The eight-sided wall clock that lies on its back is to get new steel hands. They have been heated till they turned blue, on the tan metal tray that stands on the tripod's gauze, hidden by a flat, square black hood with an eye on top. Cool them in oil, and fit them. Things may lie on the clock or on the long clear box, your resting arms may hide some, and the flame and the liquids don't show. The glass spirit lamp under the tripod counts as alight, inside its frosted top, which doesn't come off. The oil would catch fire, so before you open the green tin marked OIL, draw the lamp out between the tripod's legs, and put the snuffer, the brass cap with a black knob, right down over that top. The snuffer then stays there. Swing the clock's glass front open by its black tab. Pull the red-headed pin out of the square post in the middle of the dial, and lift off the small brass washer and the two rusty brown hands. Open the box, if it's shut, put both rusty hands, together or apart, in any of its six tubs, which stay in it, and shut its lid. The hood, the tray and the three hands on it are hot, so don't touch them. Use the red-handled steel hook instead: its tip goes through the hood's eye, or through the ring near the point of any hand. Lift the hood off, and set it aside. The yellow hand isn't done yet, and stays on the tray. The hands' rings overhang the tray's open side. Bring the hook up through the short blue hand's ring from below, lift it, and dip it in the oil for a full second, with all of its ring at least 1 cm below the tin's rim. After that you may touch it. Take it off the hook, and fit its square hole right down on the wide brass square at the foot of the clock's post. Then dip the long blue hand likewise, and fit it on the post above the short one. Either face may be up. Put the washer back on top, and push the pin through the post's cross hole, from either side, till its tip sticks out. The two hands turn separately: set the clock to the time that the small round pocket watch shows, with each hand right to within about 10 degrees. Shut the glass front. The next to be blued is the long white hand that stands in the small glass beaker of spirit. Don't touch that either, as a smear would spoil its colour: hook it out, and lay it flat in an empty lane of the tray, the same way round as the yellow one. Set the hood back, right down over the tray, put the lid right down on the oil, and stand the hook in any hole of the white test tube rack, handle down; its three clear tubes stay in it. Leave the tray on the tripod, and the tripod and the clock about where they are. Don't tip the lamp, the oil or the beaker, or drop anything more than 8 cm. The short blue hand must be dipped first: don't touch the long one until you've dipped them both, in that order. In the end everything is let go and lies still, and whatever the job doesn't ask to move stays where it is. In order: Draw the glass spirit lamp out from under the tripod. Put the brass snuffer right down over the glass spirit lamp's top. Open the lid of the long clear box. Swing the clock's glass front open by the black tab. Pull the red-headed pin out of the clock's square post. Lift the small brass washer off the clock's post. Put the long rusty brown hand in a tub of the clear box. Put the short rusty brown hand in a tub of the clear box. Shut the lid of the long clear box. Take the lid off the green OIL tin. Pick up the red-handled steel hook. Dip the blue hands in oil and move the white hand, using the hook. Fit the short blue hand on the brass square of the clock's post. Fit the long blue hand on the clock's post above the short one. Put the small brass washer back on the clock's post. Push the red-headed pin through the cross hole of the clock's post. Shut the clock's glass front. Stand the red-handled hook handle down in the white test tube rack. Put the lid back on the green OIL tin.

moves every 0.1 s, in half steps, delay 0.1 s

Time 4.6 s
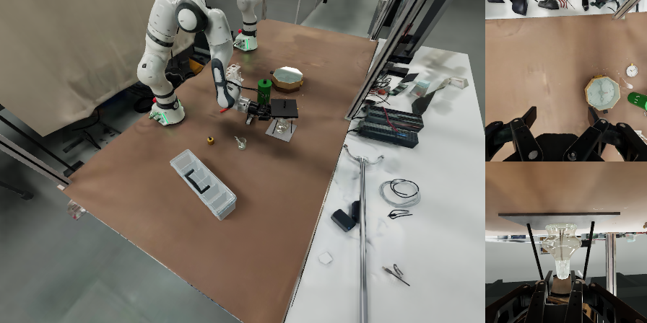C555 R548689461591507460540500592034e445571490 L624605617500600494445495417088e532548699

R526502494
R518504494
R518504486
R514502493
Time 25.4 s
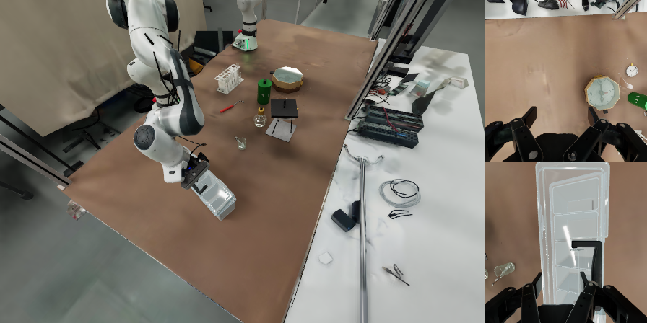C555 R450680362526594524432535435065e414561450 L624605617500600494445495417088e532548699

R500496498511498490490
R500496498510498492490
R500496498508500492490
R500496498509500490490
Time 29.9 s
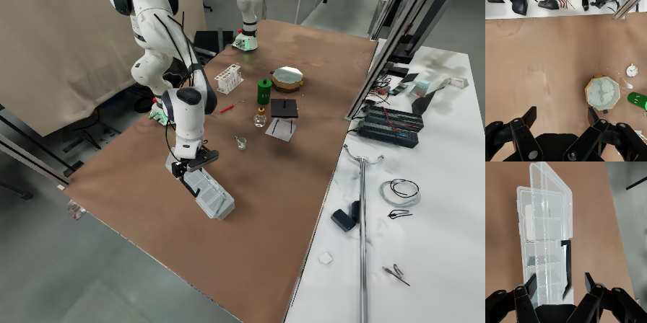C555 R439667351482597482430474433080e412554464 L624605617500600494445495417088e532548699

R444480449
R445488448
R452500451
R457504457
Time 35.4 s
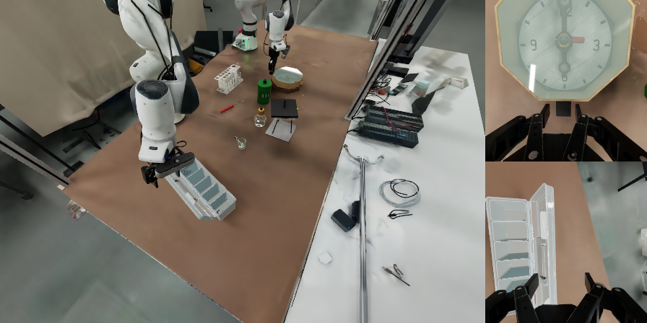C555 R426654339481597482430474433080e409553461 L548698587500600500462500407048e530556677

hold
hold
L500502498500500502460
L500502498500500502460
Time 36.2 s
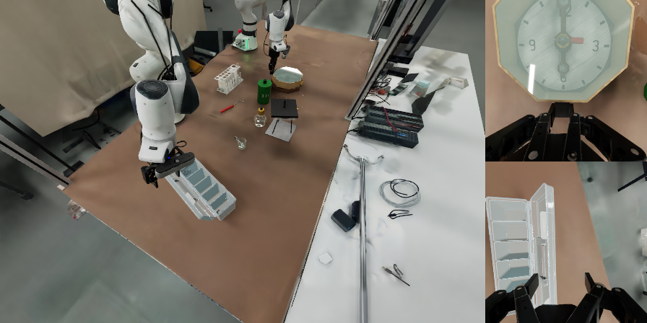C555 R426654339481597482430474433080e409553461 L548698587500600500463500407027e530556677

L504484499500500498473
L509466498
L514448495499500496490
L516442494497500495490
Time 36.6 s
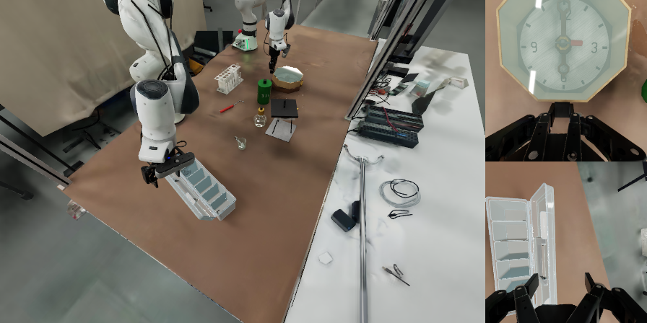C555 R426654339481597482430474433080e409553461 L549692587501600500463500407027e529555679

L520442493497500495490
L525438492497500495490
L532432487498500493490
L534434488496500493490
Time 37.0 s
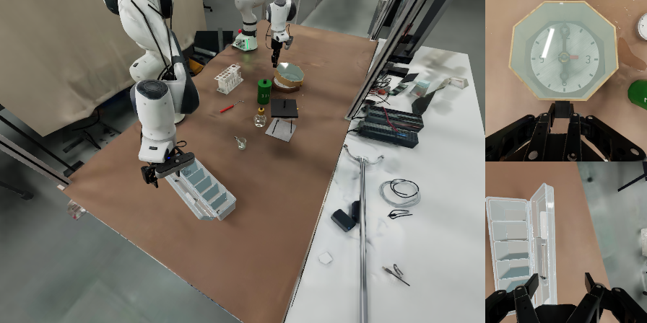C555 R426654339481597482430474433080e409553461 L553680585505600498463500407027e526551684

L538440487498500493490
L541442485498500493490
L545444482498500493490
L550446481498500491490
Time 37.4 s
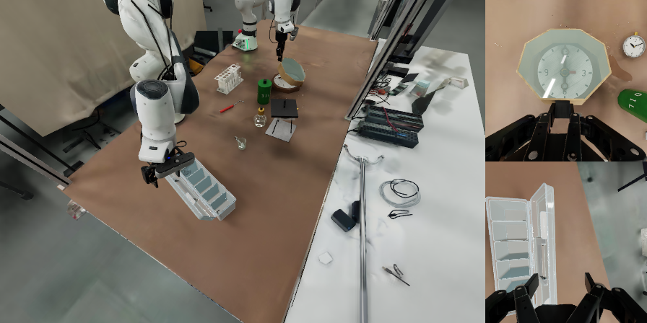C555 R426654339481597482430474433080e409553461 L561668581510599496463500407027e524550687

L552450480498500491490
L554454480498500493490
L557460479498500493490
L559462477498500493490
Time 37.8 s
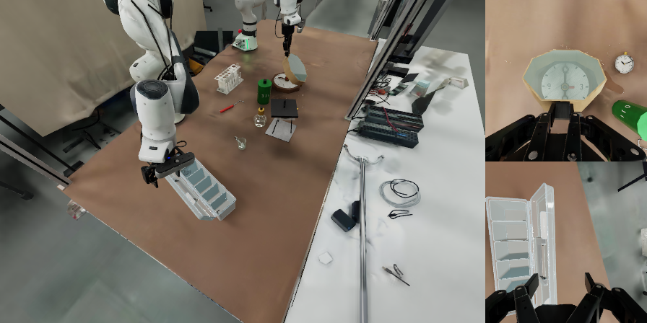C555 R426654339481597482430474433080e409553461 L571659577515599493463499407027e525550687

L563468476498500493490
L565472477498502493490
L568478475498502493490
L568482475500500492490
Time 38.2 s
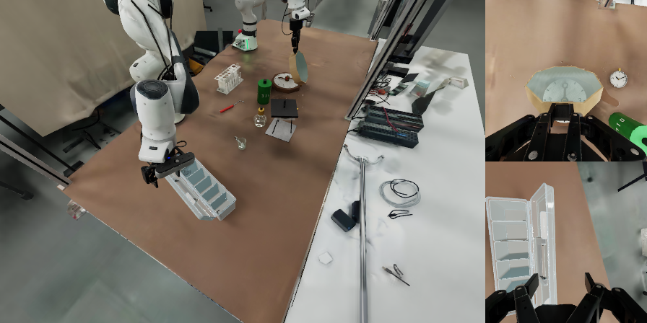C555 R426654339481597482430474433080e409553461 L583652572519598491463499407027e529552685

L570488476499500494490
L568494475499500494490
L570500476498500493490
L570504476500500492490
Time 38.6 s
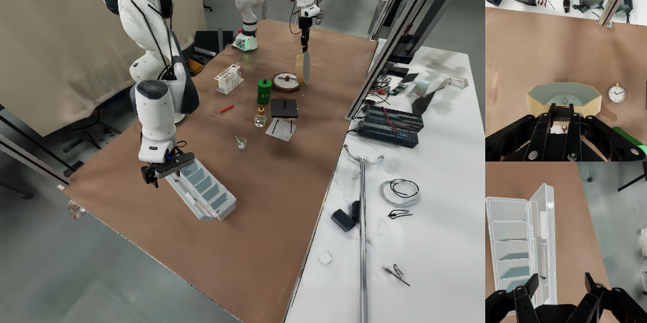C555 R426654339481597482430474433080e409553461 L596648567524596489463499407027e534556680

L570510476499502494490
L569514478499502494490
L567522479499500494490
L565526479499500494490
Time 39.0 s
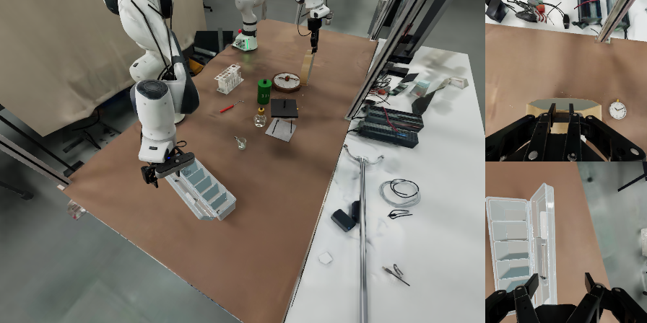C555 R426654339481597482430474433080e409553461 L610649561529595487463499407026e539561675

L556530483
L546530487500500498490
L521524497502500500522
L503518503502500500522
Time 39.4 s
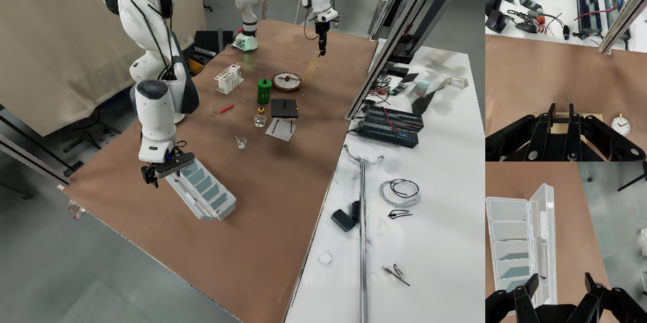C555 R426654339482597482430474433080e409553461 L620651557532594486463499407026e543566671

L494516509503500503522
L498504500500500500514
L500496498498500500505
hold
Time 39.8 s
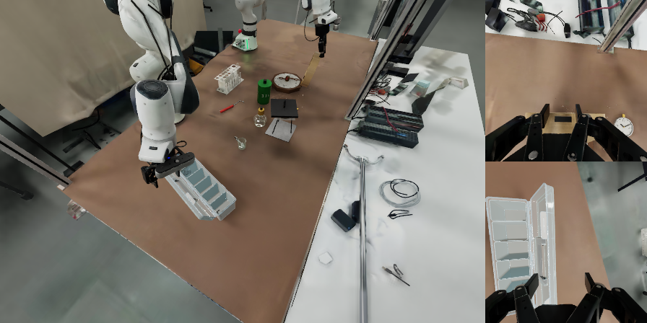C555 R426654339482597482430474433080e409553461 L620653558531594487463500407048e544566670

hold
hold
hold
hold
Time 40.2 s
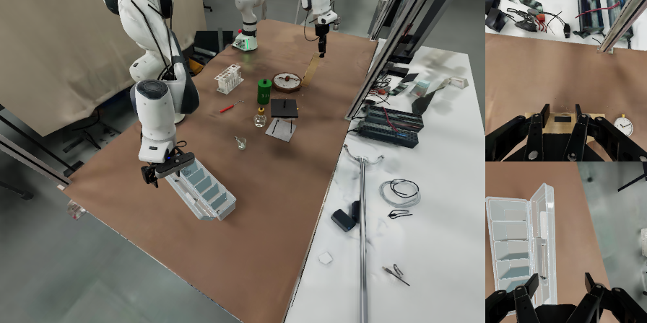C555 R426654339482597482430474433080e409553461 L620653558531594487463500407048e544566670

hold
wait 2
L489472503
L480446507500498500500
L464420514503480505482
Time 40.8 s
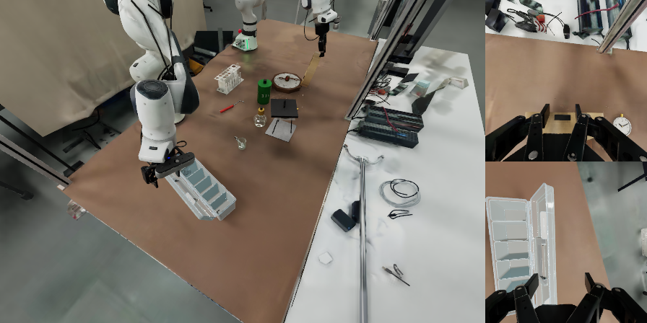C555 R426654339482597482430474433080e409553461 L618648558531594486463499407048e542565671

L455420516504462509482
L446438512505450512484
L441454513503442513494
L441484514503438515500
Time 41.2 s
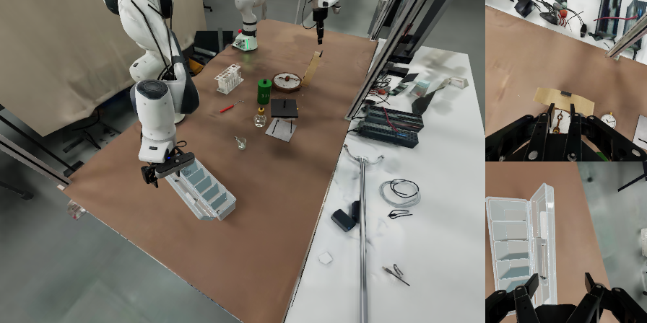C555 R426654339482597482430474433080e409553461 L606634562526597499499499400030e538562671

L441506513501438515500
L442534511499438514500
L439546512495438511500
L439562514495438511500
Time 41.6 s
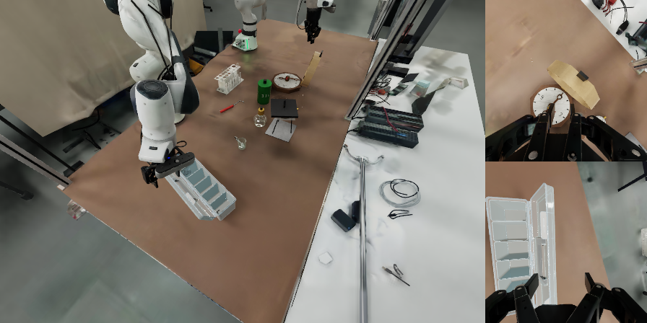C555 R426654339482597482430474433080e409553461 L594639565514599507545500411030e535563670

L437574515493438511500
L441590513491444510500
L447602514490448508500
L454608511490454506500
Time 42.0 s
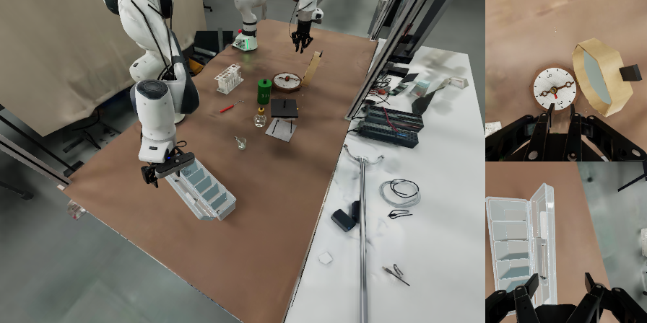C555 R426654339482597482430474433080e409553461 L581657568503600506579501439030e533561671

L459610509491460504500
L466606506493466502500
L472604506494470501500
L485580501496482501500
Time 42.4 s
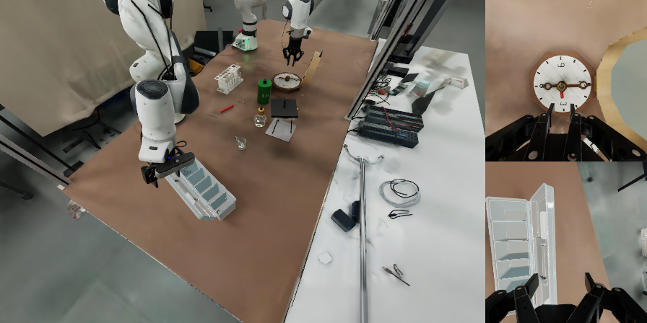C555 R426654339482597482430474433080e409553461 L574680570500600501593500462030e533561670

L492558498498494500500
L501522496
L501506496
L503498497
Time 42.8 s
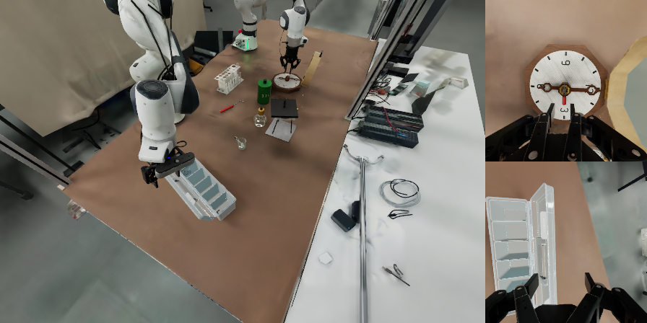C555 R426654339482597482430474433080e409553461 L572687570500600500594500465030e533563668

hold
hold
hold
hold
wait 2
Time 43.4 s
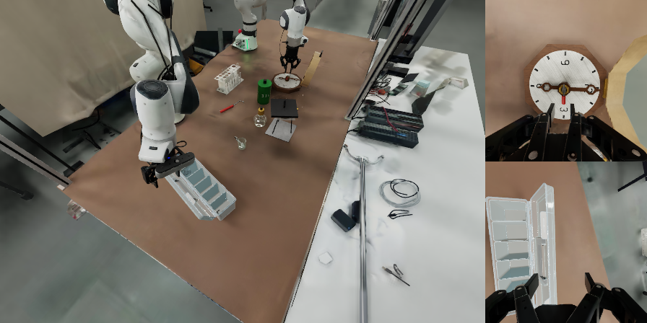C555 R426654339482597482430474433080e409553461 L573687570500600500594500465030e533564667

hold
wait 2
L498520500500502500500
L499542498
L499552496
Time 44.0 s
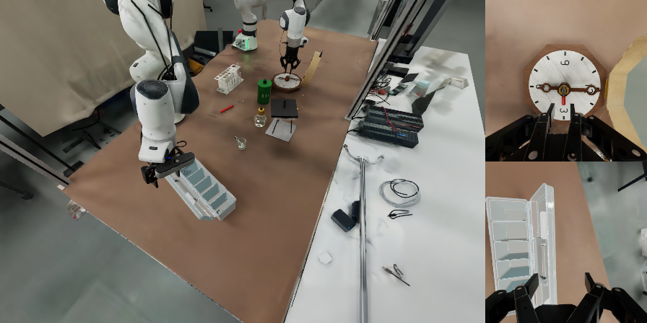C555 R426654339482597482430474433080e409553461 L572691570500600501593500464030e534565666

L500544498
L500522500
L500514500
L500508500
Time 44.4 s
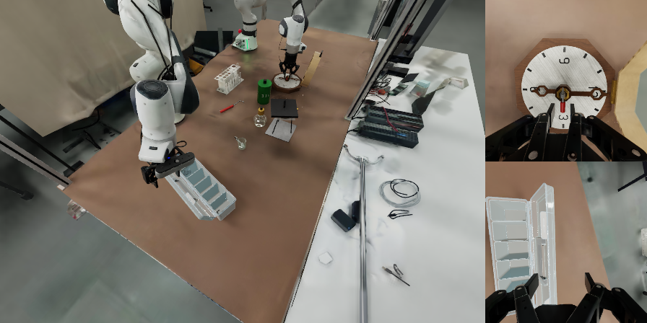C555 R426654339482597482430474433080e409553461 L572698570500600500593500464030e535568663

L500504500
hold
hold
L500500500500502500470
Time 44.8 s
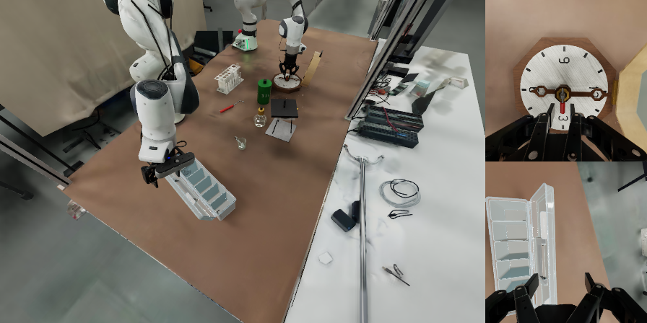C555 R426654339482597482430474433080e409553461 L572698569500600500593500464030e535568663

L500500500500502500470
L500500500500500500472
L500500500500500502483
L500500500500500502492
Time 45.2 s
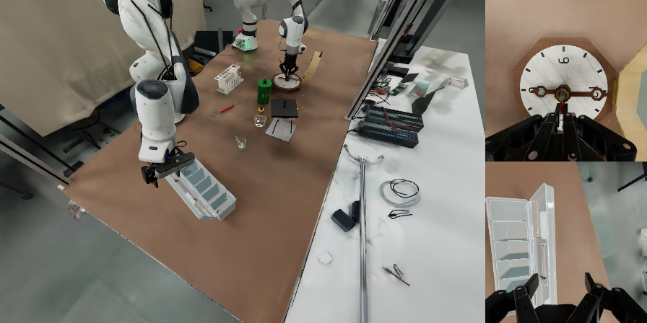C555 R426654339482597482430474433080e409553461 L573698569500600500593500463008e535568663

L500500500500500502492
L498500500500500500492
hold
L493500486
L488500472
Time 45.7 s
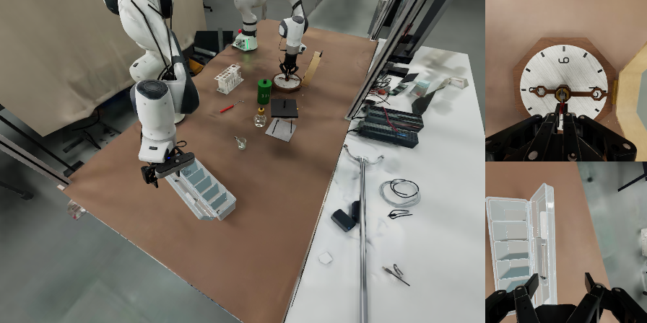C555 R426654339482597482430474433080e409553461 L572698569500600500593500463008e535568663

L486490464
L488480466
L497452485
L503434497
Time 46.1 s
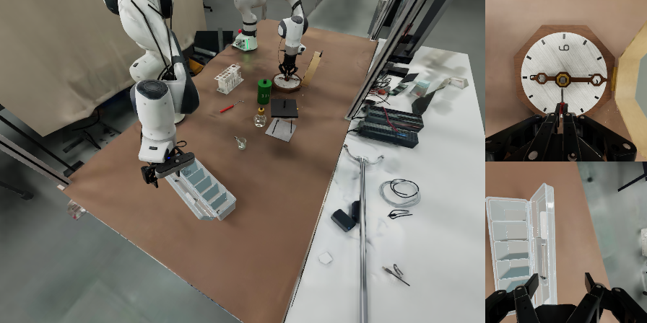C555 R426654339482597482430474433080e409553461 L570694563500600500593500463008e534568662

L511406515500496500492
L517392523500494502492
L523392532501494502492
L525398533501496502492
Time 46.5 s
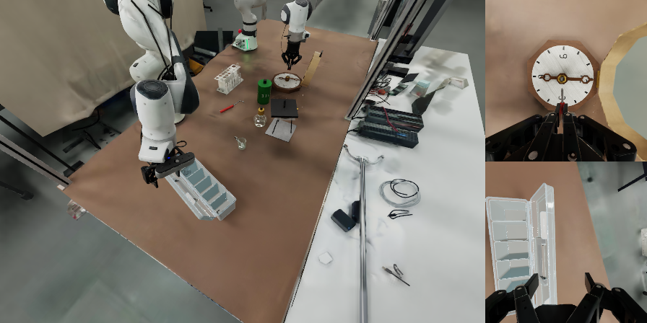C555 R426654339482597482430474433080e409553461 L574672567500600500594500467008e531561670

L528404536500494500492
L533404543500492500492
L547426561502488500492
L559450572501486502492
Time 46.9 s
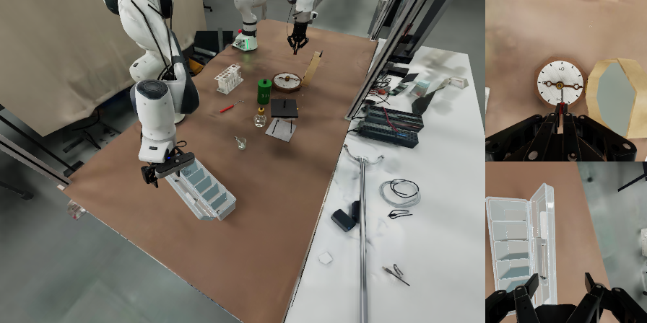C555 R426654339482597482430474433080e409553461 L582652576501600500596500473008e530555679

L566506578500486502492
L562540577498486501492
L547578559498488500492
L538590546498490500492
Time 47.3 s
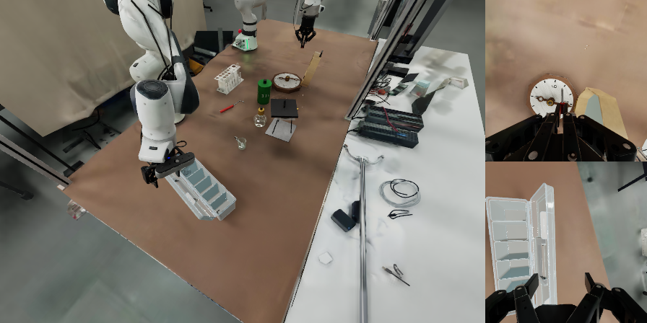C555 R426654339482597482430474433080e409553461 L595659592500600500599500484008e532553684

L529602534500492500492
L530606530500494500492
L525606525498496500492
L522606520498496500492
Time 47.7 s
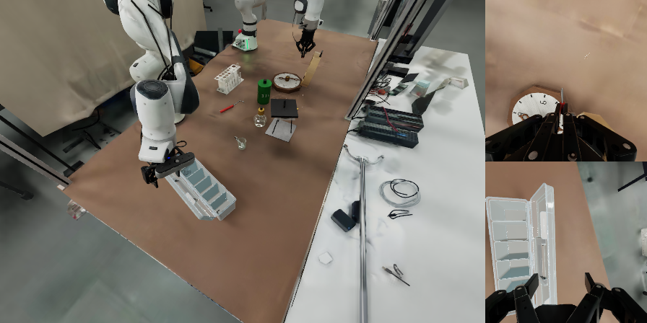C555 R426654339482597482430474433080e409553461 L601681599500600501599500489008e537557680

L520608521498496500492
L520610517500496500492
L512594509
L506578501
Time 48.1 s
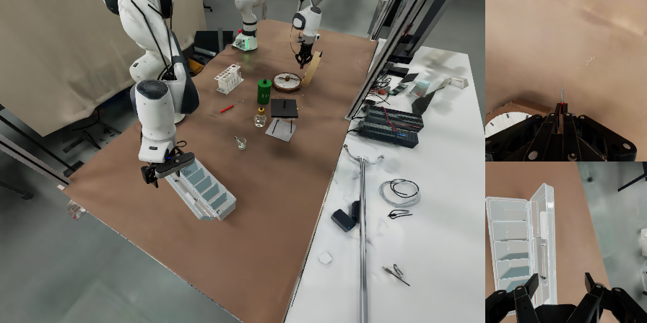C555 R426654339482597482430474433080e409553461 L605703603500600501600500492008e543563674

L501550496
L502536499
L503520497
L501516496
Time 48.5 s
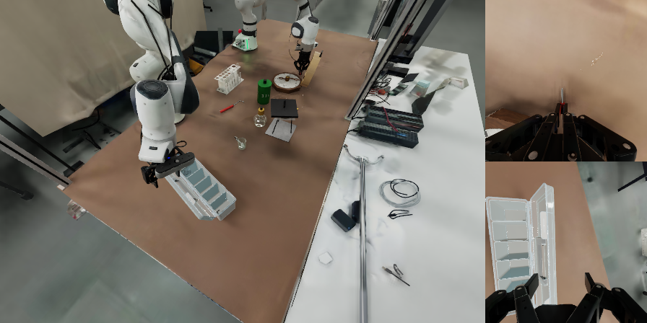C555 R426654339482597482430474433080e409553461 L605712603500600501600500492008e546568670

L501508496
L500504498
L500500498498500500518
L500500498498500500518
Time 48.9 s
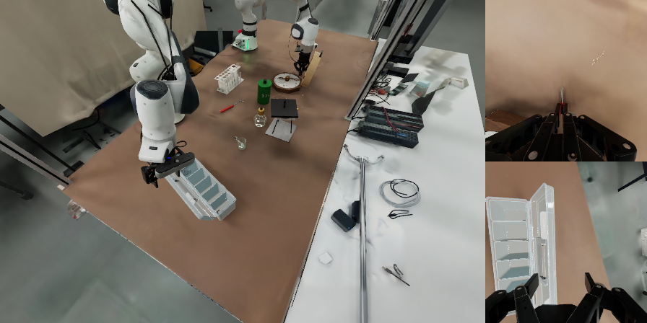C555 R426654339482597482430474433080e409553461 L605713603500600500600500492008e546569669

L500500500500500502518
L500500500500500502509
hold
hold
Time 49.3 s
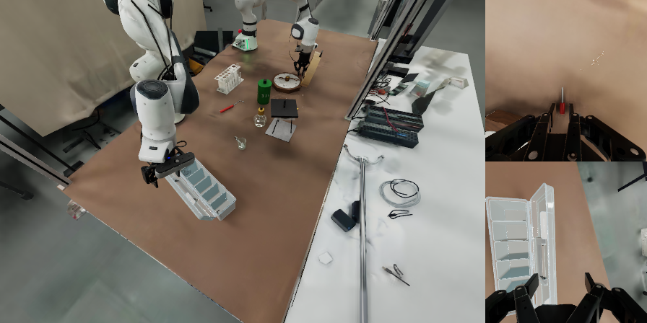C555 R426654339482597482430474433080e409553461 L605713603500600500600500492026e546568670

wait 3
L498470500
L499440498
L489400495502502500512
L483384494502504500512
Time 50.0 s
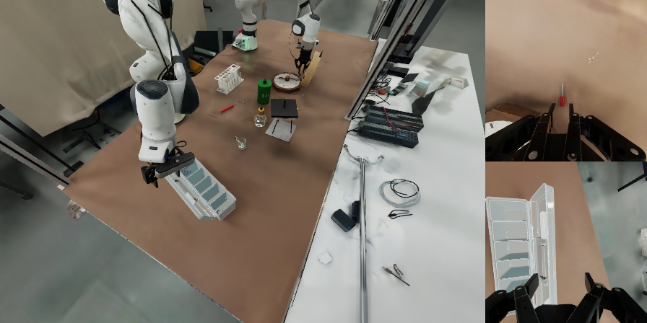C555 R426654339482597482430474433080e409553461 L605701601500600499600500491027e543564674

L476384488502506499510
L477388486502506500500
L470392478502506500500
L467390474502508500500
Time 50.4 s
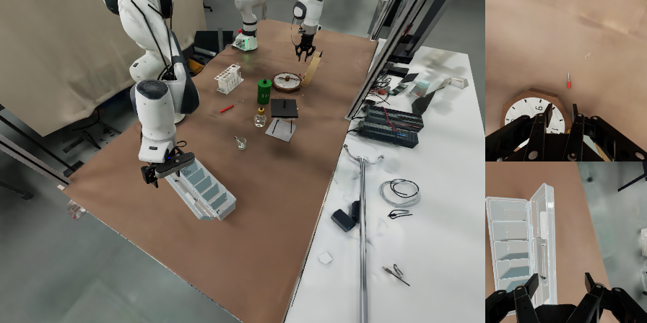C555 R426654339482597482430474433080e409553461 L600677597500600499599500486038e535555681

L455400464502512499500
L447410456502514499500
L432454442502518500500
L423490434502520500500
